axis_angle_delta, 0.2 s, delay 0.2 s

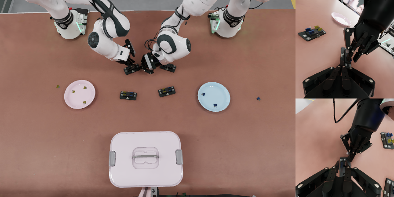R 274 -89 41, -19 43 -88, 92 38 -1, 25. L 295 -51 22, 0 -76 -66, -84 -36 42, 0. Camera 869 28 1034, -35 -3 -94, -1 100 -2

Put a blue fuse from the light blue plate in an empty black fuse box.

right position: -0.3 -0.5 2.2; rotation: -0.55 -0.50 0.67 0.5; gripper: 2.5
left position: -0.1 0.1 1.0; rotation: 0.69 0.51 -0.51 0.2; gripper: 0.0
